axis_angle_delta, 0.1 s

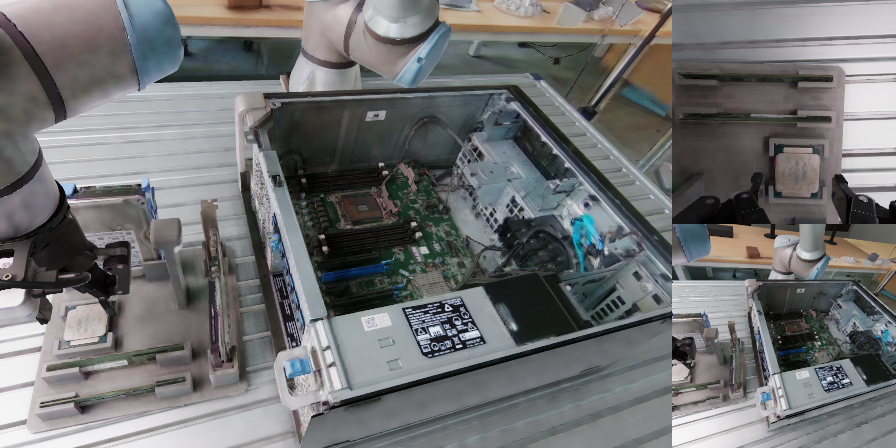R 450 -415 56, 0 0 -100, -5 -100 0, 57. Camera 724 -273 496, -59 30 -75, 29 95 15

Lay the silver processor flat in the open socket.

position: -0.1 -0.1 -2.6; gripper: 5.6
